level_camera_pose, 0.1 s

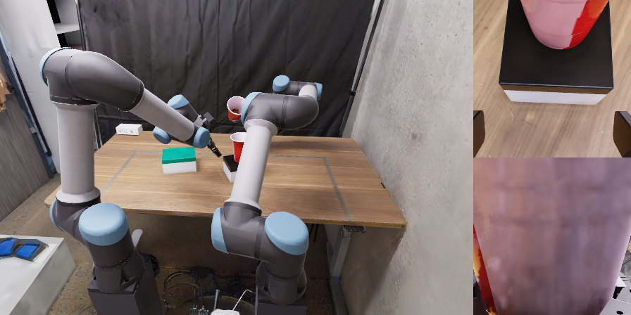R -18 519 1302, -97 20 -11, -22 -66 72, 68. L -92 609 1094, 50 85 18, 37 -2 -93, 85. Camera 757, 0 51 86, 100 0 0
R495630575403520489478434572068 L477652523550585518537498407085

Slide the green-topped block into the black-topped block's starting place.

R495630570403520488476421557068 L469653531546588514552487416085
